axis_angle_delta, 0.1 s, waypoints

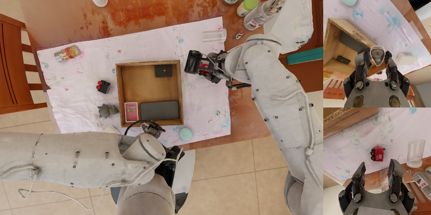R 544 -123 80, 1 17 -98, 100 -5 0, 65. L 268 53 106, -2 -3 -100, -85 53 0, 39. Camera 444 44 706, -13 -2 -99, 18 -98 0

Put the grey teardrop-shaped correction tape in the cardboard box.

right position: 0.1 -0.1 0.0; rotation: -0.14 -0.27 -0.95 0.1; gripper: 6.6
left position: 1.8 -0.1 0.0; rotation: 0.05 -0.07 -1.00 4.9; gripper: 0.0
